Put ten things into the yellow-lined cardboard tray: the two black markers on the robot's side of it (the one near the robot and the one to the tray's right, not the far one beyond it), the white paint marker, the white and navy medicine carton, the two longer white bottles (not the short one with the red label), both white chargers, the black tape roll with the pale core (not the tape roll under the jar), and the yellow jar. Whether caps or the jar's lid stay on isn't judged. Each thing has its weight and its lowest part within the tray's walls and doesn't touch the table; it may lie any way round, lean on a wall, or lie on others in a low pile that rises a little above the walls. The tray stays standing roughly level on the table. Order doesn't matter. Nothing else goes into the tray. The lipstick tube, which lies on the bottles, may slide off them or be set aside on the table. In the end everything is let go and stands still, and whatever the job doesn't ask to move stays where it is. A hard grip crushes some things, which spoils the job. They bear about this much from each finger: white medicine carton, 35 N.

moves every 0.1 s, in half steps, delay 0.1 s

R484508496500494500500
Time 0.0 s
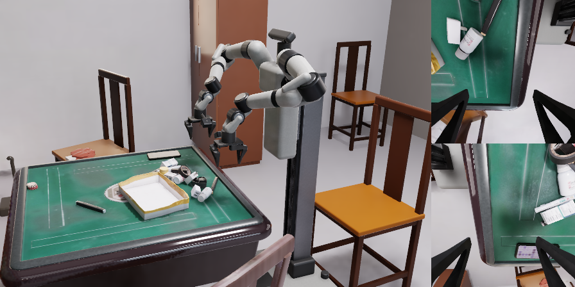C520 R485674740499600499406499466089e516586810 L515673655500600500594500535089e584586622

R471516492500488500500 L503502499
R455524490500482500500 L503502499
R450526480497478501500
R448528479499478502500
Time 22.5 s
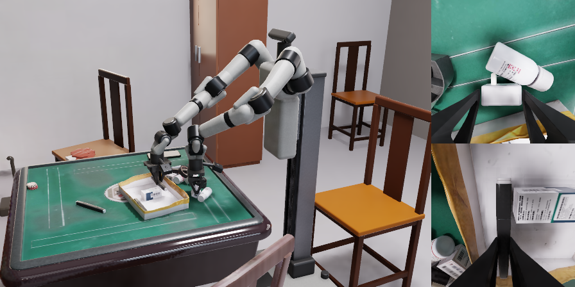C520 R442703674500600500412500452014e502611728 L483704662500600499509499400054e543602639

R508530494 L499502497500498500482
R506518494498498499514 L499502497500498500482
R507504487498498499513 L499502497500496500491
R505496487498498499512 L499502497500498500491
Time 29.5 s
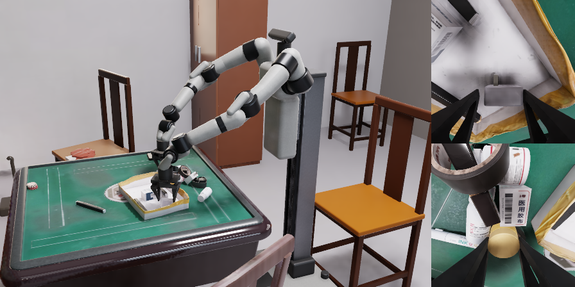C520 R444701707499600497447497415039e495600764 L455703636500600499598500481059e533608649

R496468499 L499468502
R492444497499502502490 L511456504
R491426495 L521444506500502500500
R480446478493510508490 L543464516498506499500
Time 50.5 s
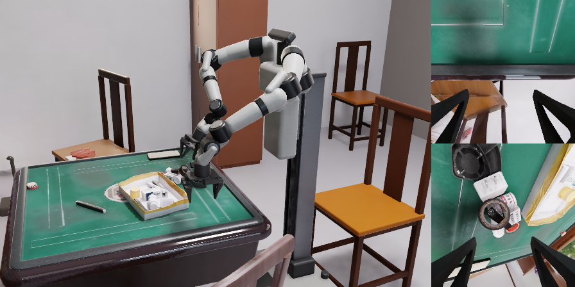C520 R471685702454589494434462435075e497588766 L491681596500600500594500533088e564586626

R492560497
R495556490
R492546487
R490538488
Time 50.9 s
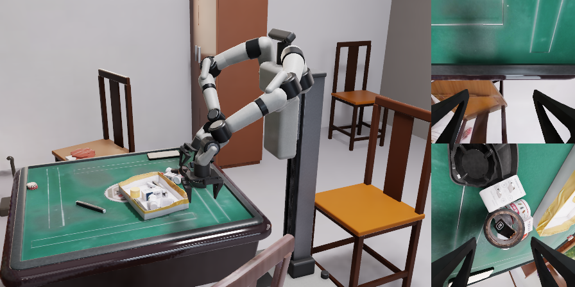C520 R469696703455589494434462435075e497596765 L491681596500600500594500533088e564586626

R490530488
R491524488
R498514489498498499491
R501506490498498499491
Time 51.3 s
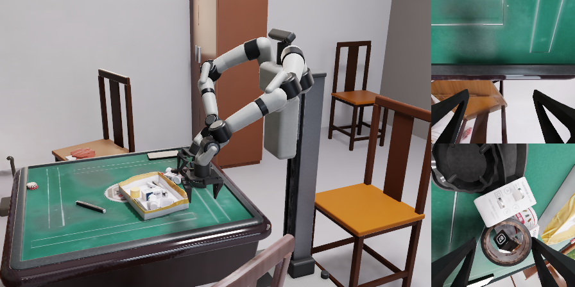C520 R467701703455589495434462435073e497599764 L491681596500600500594500533088e564586626

R502502488498498499482
R501502490498498499482
R501502490498498499482
R501502490498498499482
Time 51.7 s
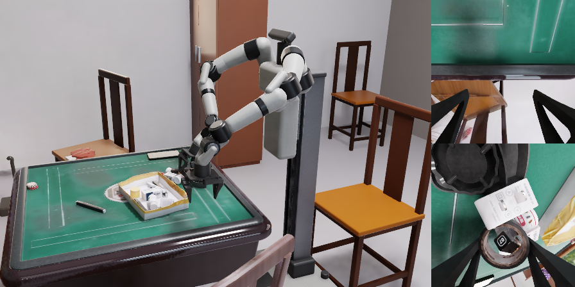C520 R467701703455589494434462435059e497600764 L491681596500600500594500533088e564586626

R501502492500498500491
R502502494500498500491
R503484499500500500491
R506468502
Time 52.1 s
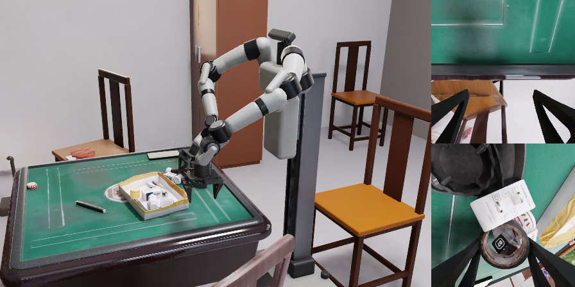C520 R467701702455589493435462435059e497598763 L491681596500600500594500533088e564586626

R503446503
R497434509
R468448499498506499490
R449470484495508496490
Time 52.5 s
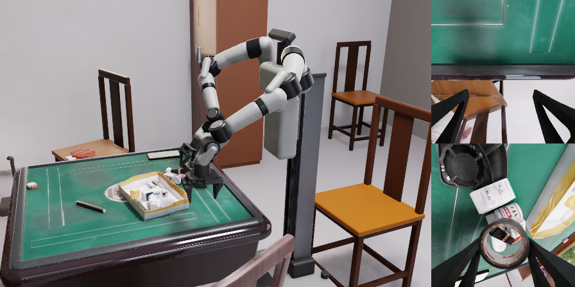C520 R468692700455589491436461434059e497594764 L491681596500600500594500533088e564586626

R441488475493508495490
R440498478496508494490
R443500469494506494490
R449502465494506494490
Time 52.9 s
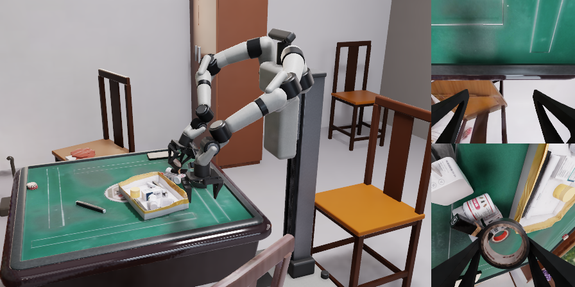C520 R456689695457590490431460440059e496593763 L491681596500600500594500533088e564586626

R449502465493506495490e495526483
R448502467493506495490e496528482
R449506469492506493490
R449506469494506494490
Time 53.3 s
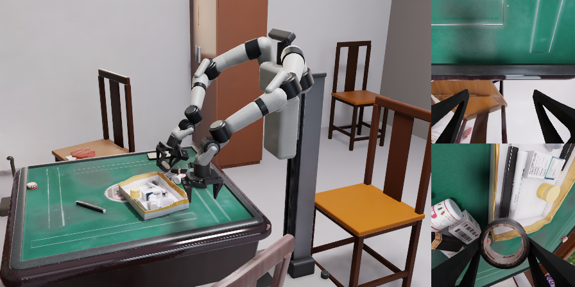C520 R444689688459590486427459445059e496597759 L491681596500600500594500533088e564586626

R448504467494506494490
R451506463494506494490
R456514467494504494490
R467520473496504494490
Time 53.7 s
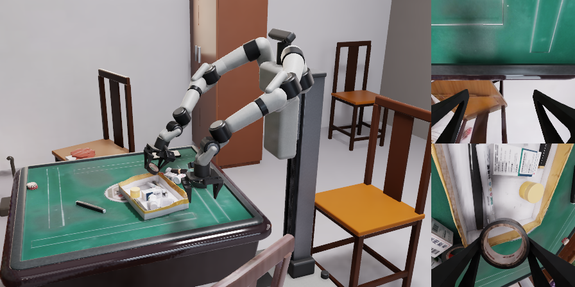C520 R433690682461591483424458451059e496601752 L491681596500600500594500533088e564586626

R476522479496502494490
R490514486
R491510488
R486508491499502497490
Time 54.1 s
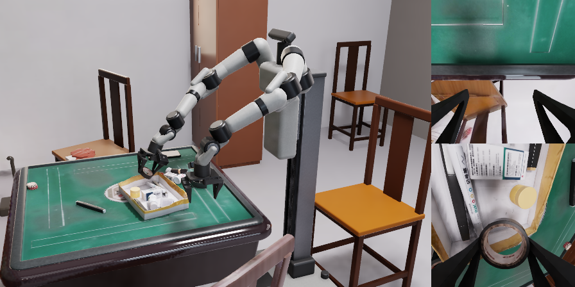C520 R428693678463591481422459453059e497605746 L491681596500600500594500533088e564586626

R486508491
R493508489
R494508492499502497490
R494504492
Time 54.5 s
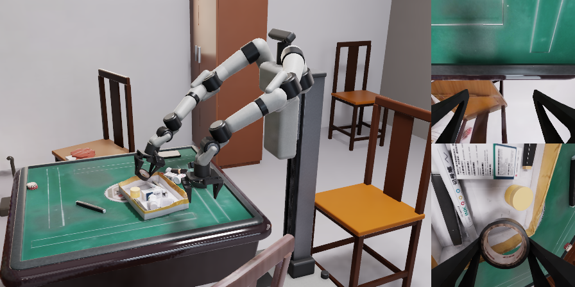C520 R425694677463591480422458454059e498607742 L491681596500600500594500533088e564586626

R494504494
R493506495
R496506494499502497490
R499504496
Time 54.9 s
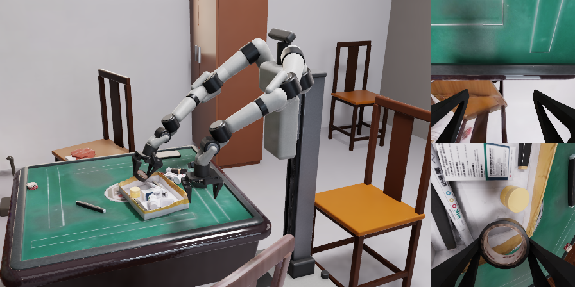C520 R423695676463591480421458455059e498608739 L491681596500600500594500533088e564586626

hold
hold
hold
hold
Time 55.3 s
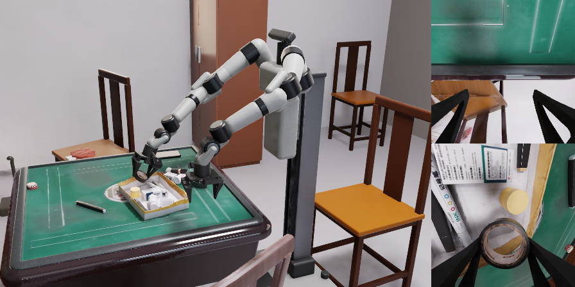C520 R423695675464591479421458456059e499608738 L491681596500600500594500533088e564586626

hold
hold
hold
R497502501511502500490
R494504504519506500490
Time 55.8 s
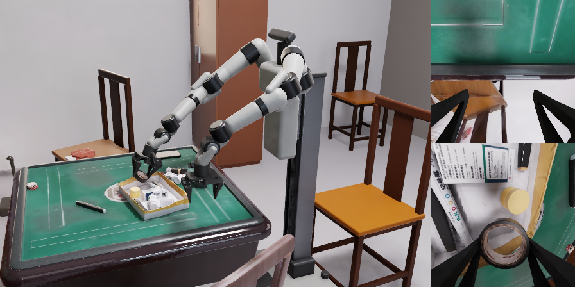C520 R422695676464591481420460455059e499608737 L491681596500600500594500533088e564586626

R499512496520506499490
R507522487518506498490
R513536492510502497490
R513546498
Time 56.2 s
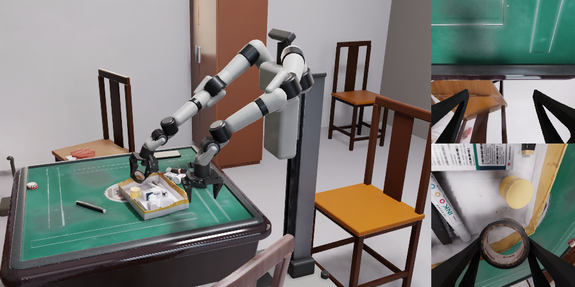C520 R421697676463593495418466453059e502611728 L491681596500600500594500533088e564586626

R506536502
R502526501
R501512496500500500514
R502504494500500500512
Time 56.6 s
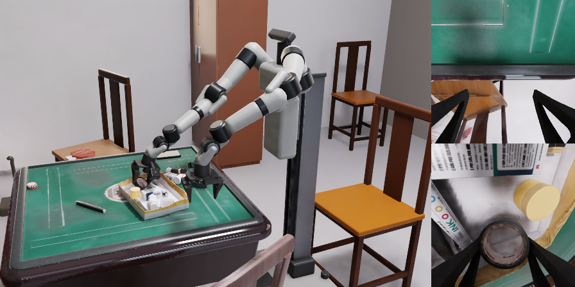C520 R422705678464593497417467454060e502618730 L491681596500600500594500533088e564586626

R502496488497498501509
R501494490
R497496497
R492494499
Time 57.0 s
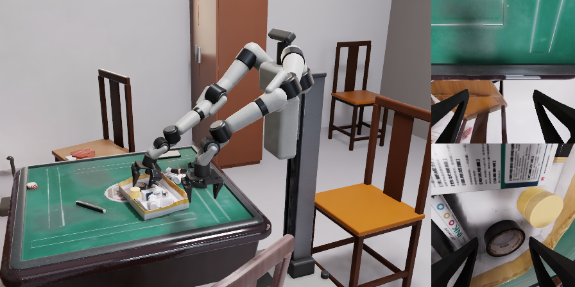C520 R423705677466594496418468454069e503619729 L491681596500600500594500533088e564586626

R502480501
R511466500
R511444517503498499500
R516438527503494497500
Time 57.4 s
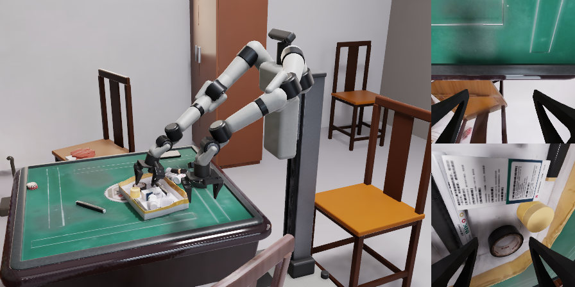C520 R427701673467594493418468452069e502613731 L491681596500600500594500533088e564586626

R531454545505488493492e464462600
R541468545504486489492e469470597
R549484547504484484495
R554492545504484484500
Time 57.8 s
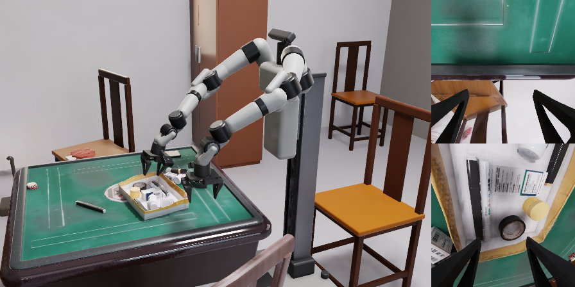C520 R436693677474596491422473443062e497605745 L491681596500600500594500533088e564586626

R558494540504482484500
R561492532504480484500
R563496531504480484500
R562498535504480482500
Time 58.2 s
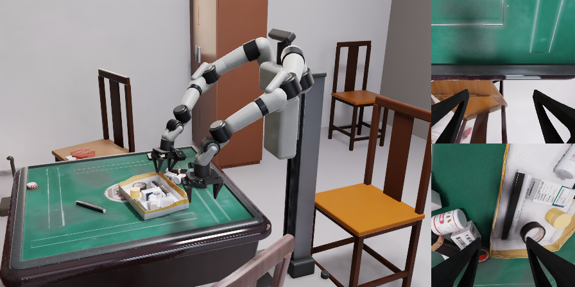C520 R448691683486598490429483432062e495600756 L491681596500600500594500533088e564586626

R562498535504480482500
R563496533504480484500
R559498532504482484500
R550498526503486486500
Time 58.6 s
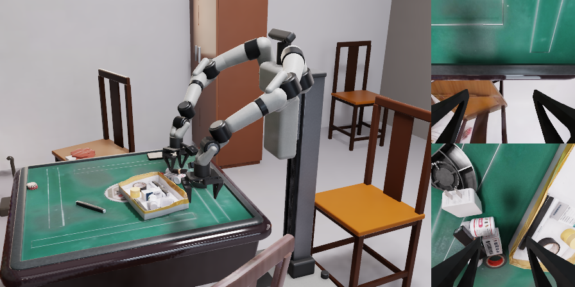C520 R462691687499599490439491422062e495596763 L491681596500600500594500533088e564586626

R538498524501490490500
R522500516502494494500
R518500515502494494500
R521500514502494494500
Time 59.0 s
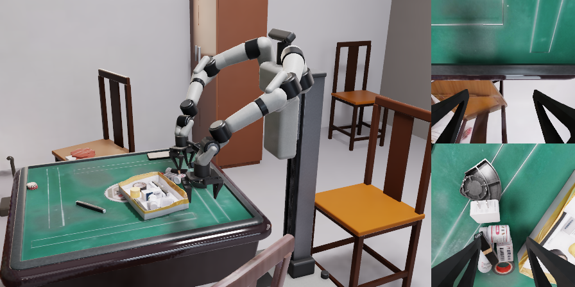C520 R468690690505599490444495417062e496594766 L491681596500600500594500533088e564586626

R522500514503494492500
R519502513502494494500
R515500512501496496500
R513500511501498496500
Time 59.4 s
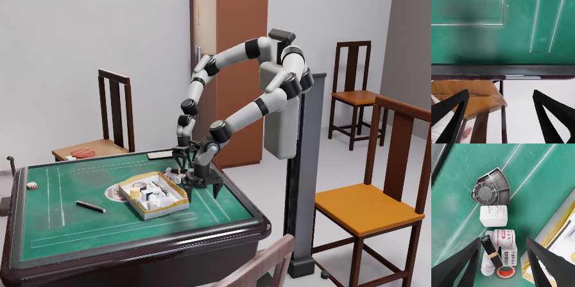C520 R472690691509599491448497415062e496594767 L491681596500600500594500533088e564586626

R514500509501498496500
R514500509501496496500
R516502510502496494500
R509502510
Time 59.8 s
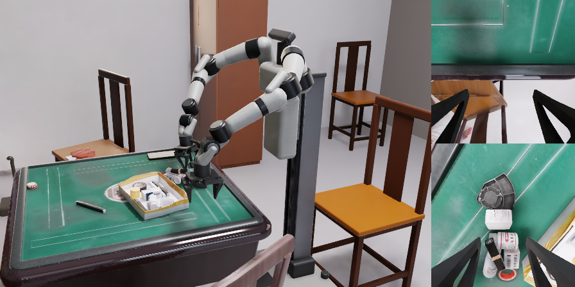C520 R474690692511599491450498414062e496593768 L491681596500600500594500533088e564586626

R503502510
R502500507
R502500507
R502502507
R502502507
R502502505
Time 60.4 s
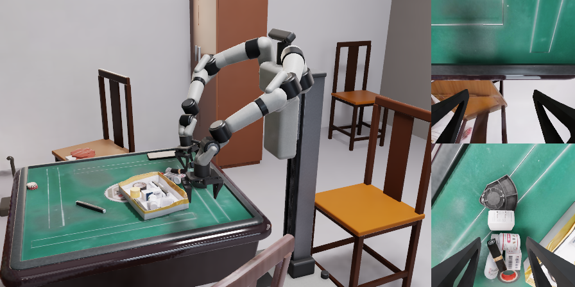C520 R475690693512599492450499413062e496593769 L491681596500600500594500533088e564586626

hold
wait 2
R502516501
R504532501500502500500
R506548496
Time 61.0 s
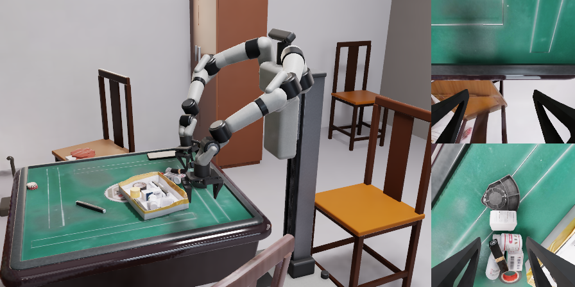C520 R475691693513599492450500413062e496594769 L491681596500600500594500533088e564586626

R503560497499504502500
R505554491
R503546491
R499536491
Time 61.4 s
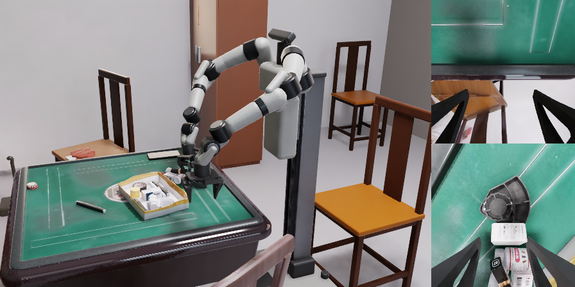C520 R477701694514599492449501414062e496600767 L491681596500600500594500533088e564586626

R499528491
R498516493499500502491
R496508494499500502491
R493502495499500504482
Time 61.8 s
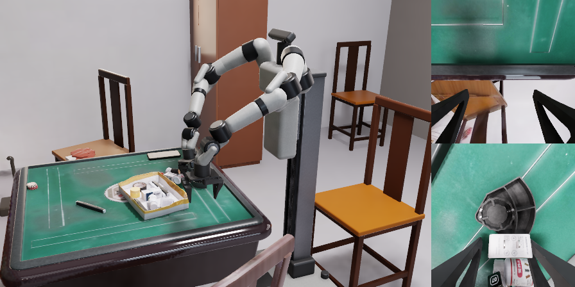C520 R478705693514599493449501414056e496603766 L491681596500600500594500533088e564586626

R496502494499500504482
R496502494499502502482
R496502494499502502482
R498502495499500502491
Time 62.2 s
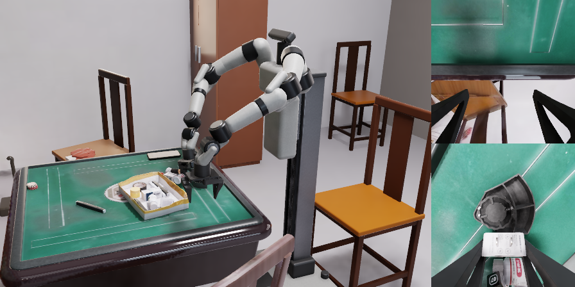C520 R478706693513599493449500414044e496603765 L491681596500600500594500533088e564586626

R497502497499500502491
R498484499500500500491
R498468499
R497442501
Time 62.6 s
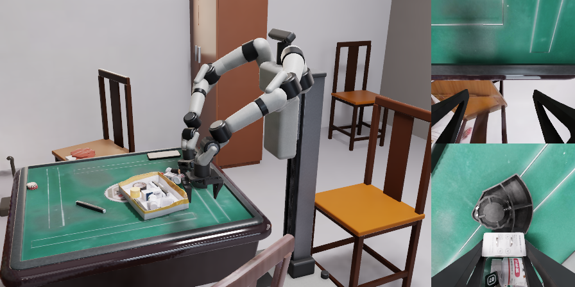C520 R477705693513599492449500414044e496602765 L491681596500600500594500533088e564586626

R497424503
R468432499501508509490
R446446491501514515490
R436470483500514519490
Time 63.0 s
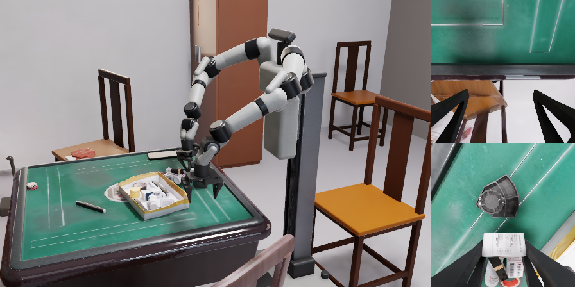C520 R474693692509599492447498415044e496595767 L491681596500600500594500533088e564586626

R433484478497514520490
R430492475497516520490
R431492473497516520490
R432494471499514521490
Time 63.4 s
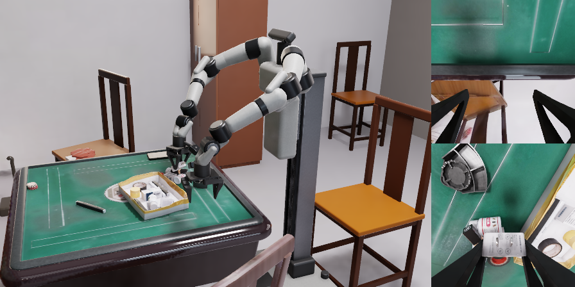C520 R461690689494599491439490422044e496595763 L491681596500600500594500533088e564586626

R434494470499514521490
R434494470496514522490e499526468
R434496472496514522490e501528468
R434502476497516520490
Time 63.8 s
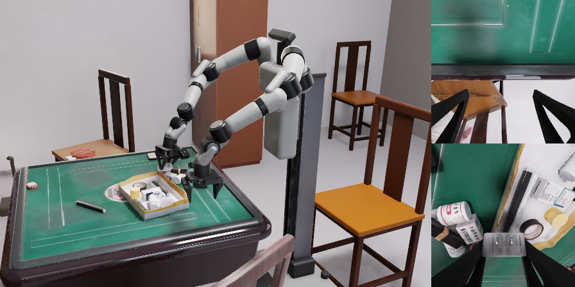C520 R446689684478597492434479428044e495598756 L491681596500600500594500533088e564586626

R435504474498516518490
R442502471498514518490
R454502473496510516490
R465504479498508512490
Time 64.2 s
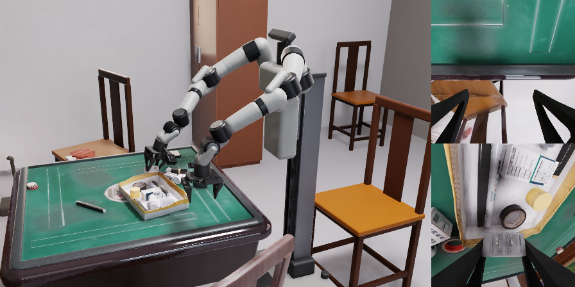C520 R433690680464593494430469435044e496603748 L491681596500600500594500533088e564586626

R479502488498506506490
R483500489498506506490
R479498488498506506490
R478498490498506506490
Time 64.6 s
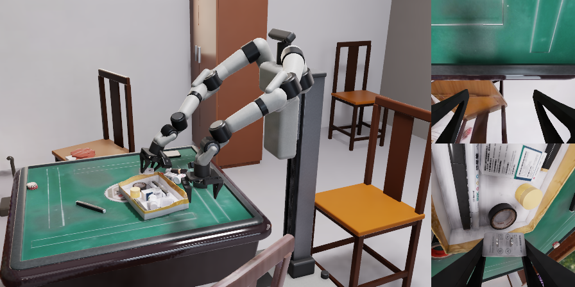C520 R428691678458591495430464438044e497606743 L491681596500600500594500533088e564586626

R484498490498502506490
R488500492499502504490
R490500492
R491498490499502502490
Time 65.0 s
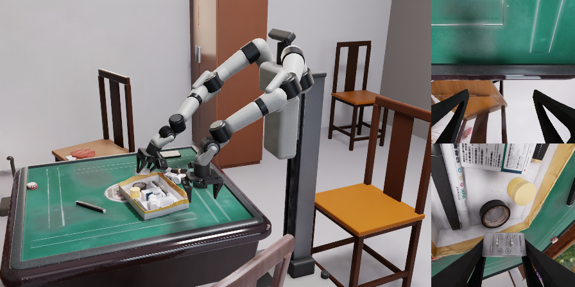C520 R424691677455589496429462441044e499607739 L491681596500600500594500533088e564586626

R491500490499502504490
R491500490
R496500494
R499498496
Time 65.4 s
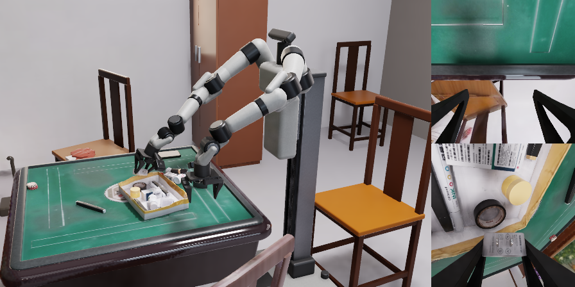C520 R422691676453588497429460442044e500608736 L491681596500600500594500533088e564586626

R499498496
R500498494
R501498496
hold
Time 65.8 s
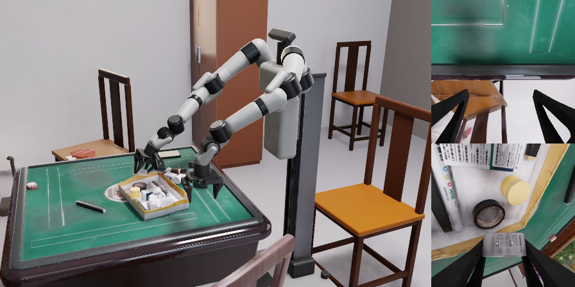C520 R422691676453588497429460442044e500608735 L491681596500600500594500533088e564586626

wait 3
R504498501504508495490
R508494503508518490490
R515500501512524485490
R520508497512526483490
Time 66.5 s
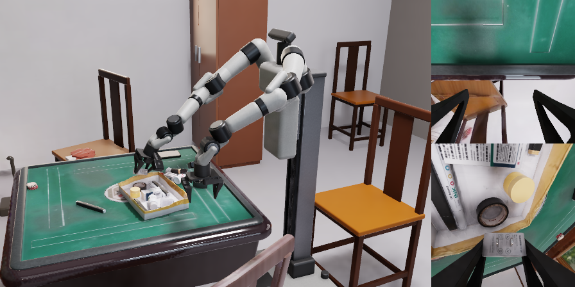C520 R422691678457590503423465447044e501608732 L491681596500600500594500533088e564586626

R522528493507514487490
R526550486501502492490
R517552495500500494490
R508538503
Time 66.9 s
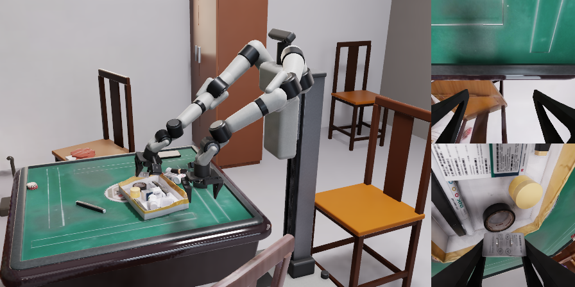C520 R424696677463592511417472453044e504611724 L491681596500600500594500533088e564586626

R508518496501500498514
R506506494499500497513
R503496492498500499510
R503496492
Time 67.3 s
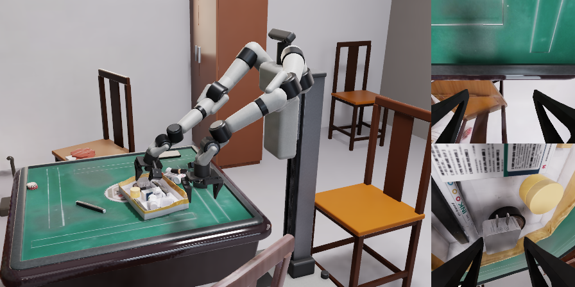C520 R425700679464592512416473453055e504616725 L491681596500600500594500533088e564586626

R502498494
hold
R506480494
R513464492
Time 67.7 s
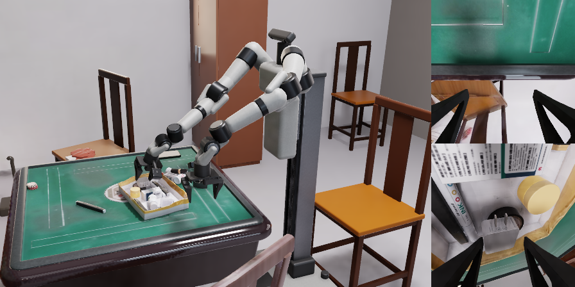C520 R426699677464593511416473453055e504615726 L491681596500600500594500533088e564586626

R505446504499490502500
R501466522502492501500
R507474547503488497500e461482592
R527486556503478491500e453484619
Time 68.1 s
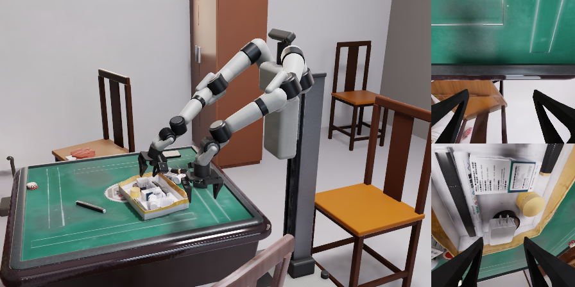C520 R431692674465593507420474446055e502606730 L491681596500600500594500533088e564586626

R540498565503470486500
R537500569502468488491
R537500569502468488491
R542498553500466487484
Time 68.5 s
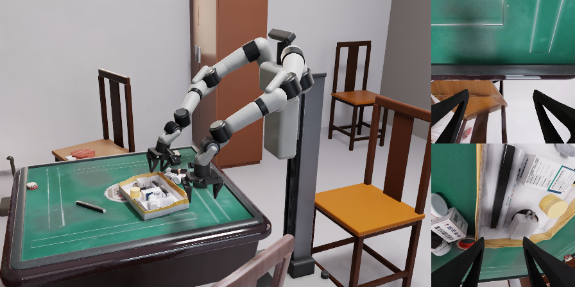C520 R440691684473596501432481429049e496603750 L491681596500600500594500533088e564586626

R544496550498466487490
R543498552498468487494
R542500555500468487500
R542500549500470489500
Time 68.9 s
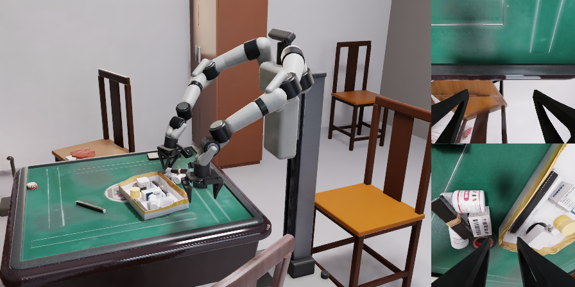C520 R451691692484599494450487414036e495597763 L491681596500600500594500533088e564586626

R536498541500474489500
R526498533501478492500
R512498521499488496500
R511500517499490497500
